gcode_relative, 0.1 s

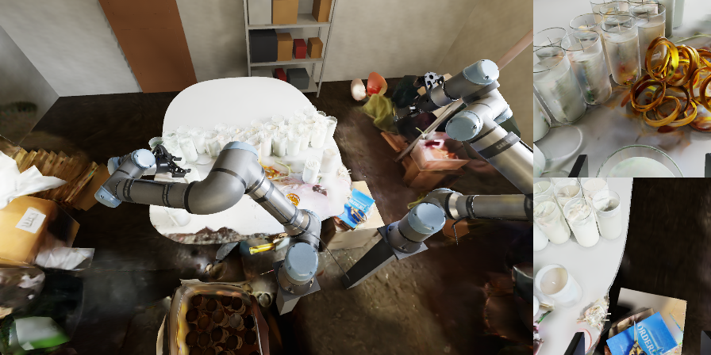R 371 -332 434, 50 2 -87, 1 -100 -2, 88. L 606 627 207, 36 -71 -60, -92 -37 -12, 87. Camera -196 467 1023, 58 -19 -79, -31 -95 0

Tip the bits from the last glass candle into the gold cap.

T2 G91 G1 X-1.1 Y-27.2 Z13.8 A1.6 B-2.4 C-1.5 S87.6
